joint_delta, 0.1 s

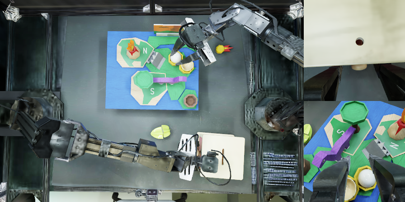R joints -49 5 19 60 68 -102, 181 -78 187, -40 70 -59, 87 49 -2, 28. L joints -15 43 -27 11 39 -19, -146 -169 61, -4 -58 -82, -100 7 0, 45. Camera 6 -14 861, 5 2 -100, 0 -100 -2

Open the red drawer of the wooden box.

R500500500500500500499 L501502500496497508463
